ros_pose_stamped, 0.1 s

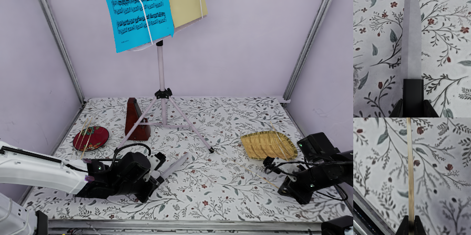R 156 -315 70, 23 30 -93, 75 -66 -3, 4. L 189 99 58, 47 -46 -75, -69 -73 1, 24. Camera -177 8 663, 76 2 -65, 2 -100 -2
right_pose: {position: {x: 0.1558, y: -0.3151, z: 0.0703}, orientation: {x: -0.896, y: -0.400, z: -0.168, w: 0.090}}
right_gripper: {position: 0.0042}
left_pose: {position: {x: 0.1886, y: 0.0985, z: 0.0583}, orientation: {x: 0.871, y: -0.344, z: 0.324, w: 0.133}}
left_gripper: {position: 0.0236}

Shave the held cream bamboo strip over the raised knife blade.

right_pose: {position: {x: 0.1695, y: -0.3092, z: 0.0885}, orientation: {x: -0.891, y: -0.398, z: -0.200, w: 0.089}}
right_gripper: {position: 0.0000}
left_pose: {position: {x: 0.1898, y: 0.1002, z: 0.0473}, orientation: {x: 0.871, y: -0.350, z: 0.320, w: 0.129}}
left_gripper: {position: 0.0000}
